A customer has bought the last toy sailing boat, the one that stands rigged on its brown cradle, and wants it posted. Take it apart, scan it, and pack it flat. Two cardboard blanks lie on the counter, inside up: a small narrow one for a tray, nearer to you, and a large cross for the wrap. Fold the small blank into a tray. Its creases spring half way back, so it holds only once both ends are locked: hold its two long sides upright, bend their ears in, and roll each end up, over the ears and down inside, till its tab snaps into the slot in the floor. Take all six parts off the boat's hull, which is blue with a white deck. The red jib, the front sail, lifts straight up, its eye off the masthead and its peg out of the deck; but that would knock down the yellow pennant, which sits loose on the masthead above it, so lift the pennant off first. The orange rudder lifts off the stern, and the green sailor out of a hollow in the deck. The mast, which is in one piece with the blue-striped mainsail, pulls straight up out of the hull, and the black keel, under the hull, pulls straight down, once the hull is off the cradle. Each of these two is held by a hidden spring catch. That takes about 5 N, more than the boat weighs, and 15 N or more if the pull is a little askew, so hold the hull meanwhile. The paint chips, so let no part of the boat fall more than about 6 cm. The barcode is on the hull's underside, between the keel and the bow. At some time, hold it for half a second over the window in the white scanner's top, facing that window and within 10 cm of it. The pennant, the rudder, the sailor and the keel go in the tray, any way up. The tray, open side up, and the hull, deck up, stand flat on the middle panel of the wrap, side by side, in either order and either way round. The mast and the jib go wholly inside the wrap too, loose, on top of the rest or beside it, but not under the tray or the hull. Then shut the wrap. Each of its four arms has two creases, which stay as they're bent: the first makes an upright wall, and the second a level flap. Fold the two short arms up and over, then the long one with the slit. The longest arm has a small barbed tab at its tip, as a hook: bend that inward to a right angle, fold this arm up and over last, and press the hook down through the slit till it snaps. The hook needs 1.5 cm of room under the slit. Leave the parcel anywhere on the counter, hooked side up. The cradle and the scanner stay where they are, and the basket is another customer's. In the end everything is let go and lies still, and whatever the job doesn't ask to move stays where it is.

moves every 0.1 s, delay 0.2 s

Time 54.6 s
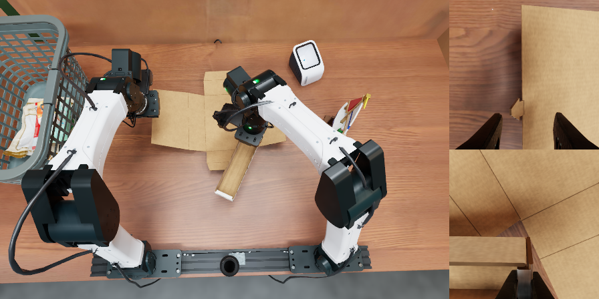C571 R516675318503600500537499593009 L441670338500594533600499505035

R496490533501463504500
R498491517501477504500
R499491504500488504500
R498490503500494504500
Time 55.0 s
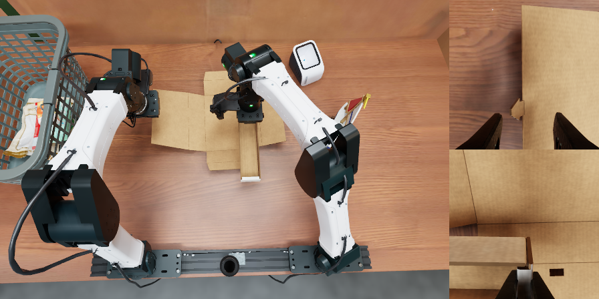C571 R515675332503600500496500600009 L441670338500594533600499505035

R499492502500497504500
R499492502500498504500
R499494501500499503500
R499494501
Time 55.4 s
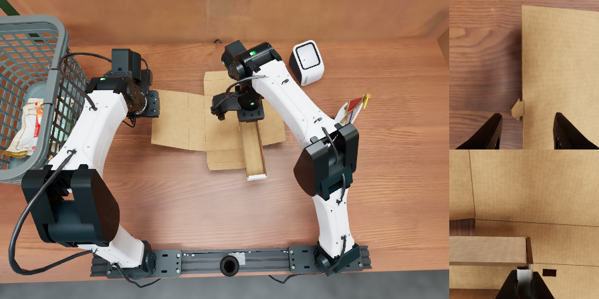C571 R514674333502600501488500599009 L441670338500594533600499505035

R499495500
R499497499
R500497500
R500497500
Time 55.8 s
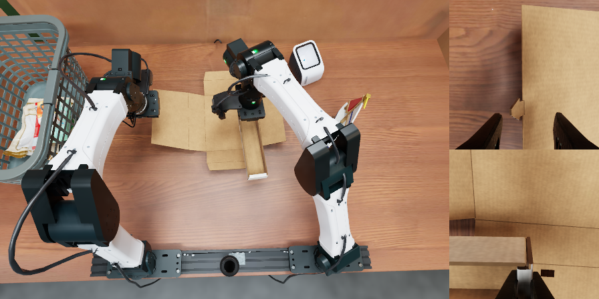C571 R514673333500600500487500599009 L441670338500594533600499505035

R500497500
R500497500
R500497500
R500497500
R500498500
R501498500
R500498500
R500498500
R501498500 L500505500500499500508
R500498500 L499511499500499500508
R500498500 L499513498
R501498500 L499513498
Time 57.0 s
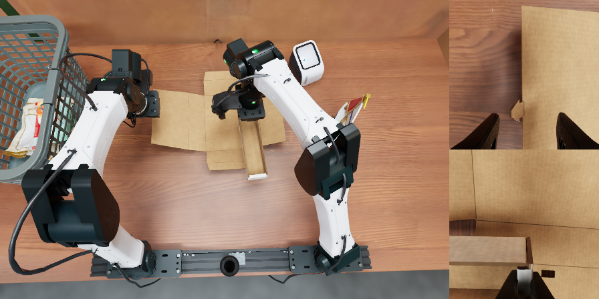C571 R514673333500600500487500599009 L441671338500594533600499505041

R500498500 L499511499
L499511500
L499511499
L499512499
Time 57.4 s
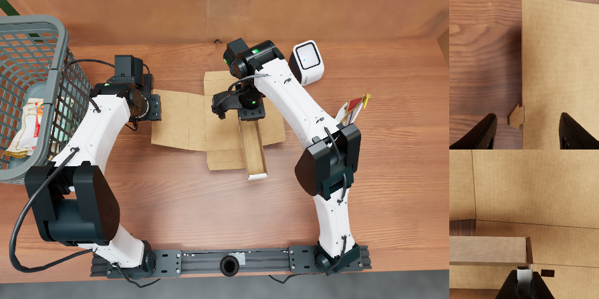C571 R514673333500600500487500599009 L441675338500594533600499505043

L499508499
L499504500
hold
hold
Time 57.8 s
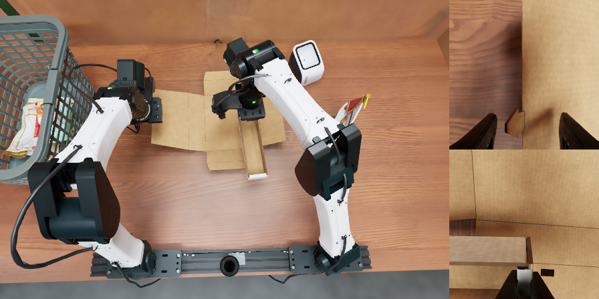C571 R514672333500600500487500599009 L441678338500594533600498505043

hold
L499500500500500500460
L500500500500500500460
L500500500500500500481
hold
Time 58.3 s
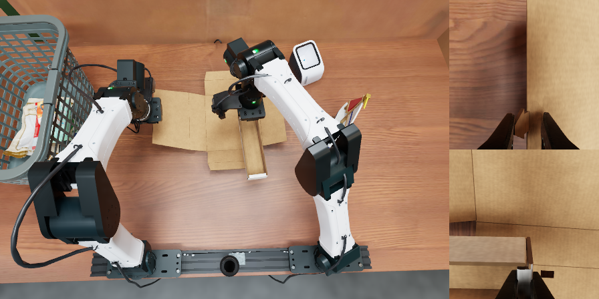C571 R514672333500600500487500599009 L441679338500595533600499505011

hold
hold
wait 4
L503499492500500506498
L505499483499499511498
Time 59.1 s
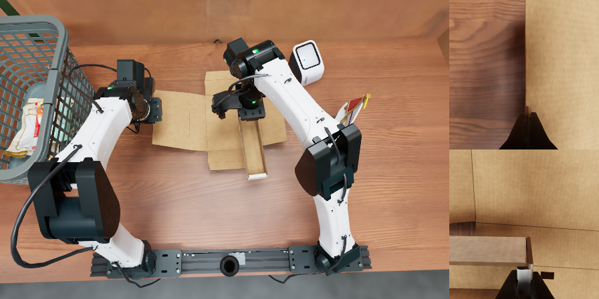C571 R514672333500600501487499599009 L441679338500595533600498505002

L505497475499498515498
L508489474501498517498
L506483475503498518498
L504483474503497519498
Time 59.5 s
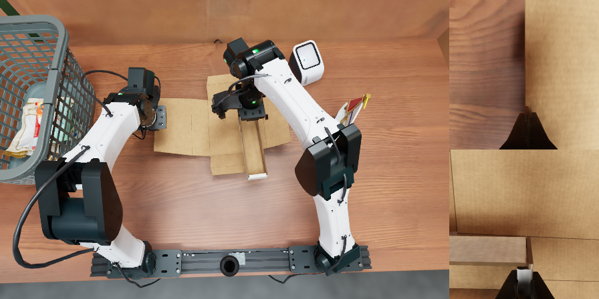C571 R514672333500600501487499599009 L442683332490595528600508505002

L503486472502497519498
L503488471502496519498
L502487472502496519498
L502487473503496519498
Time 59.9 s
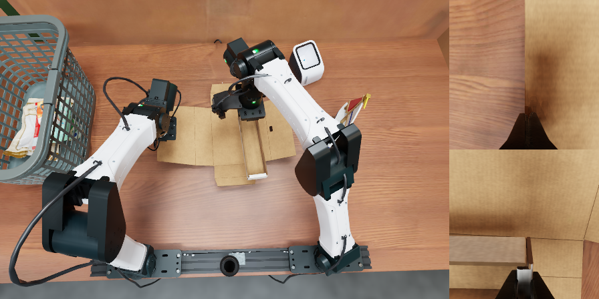C571 R514672333500600501487499599009 L446681324474592528596526505002

L502486474504496518498
L502486474504496518498
L501485475505496513498
L502485476506496508498
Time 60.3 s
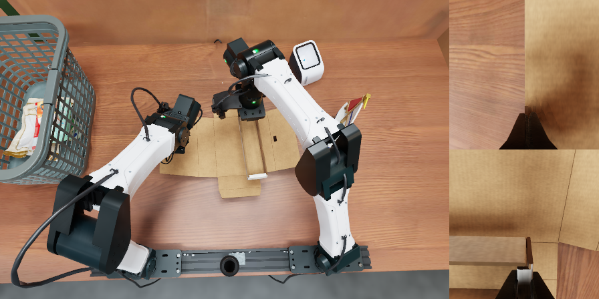C571 R514672333500600501488499599009 L448682314457587524590544504002

L502485475506497504498
L504486475507497502498
L502487484506498501498
L500489492505498501498
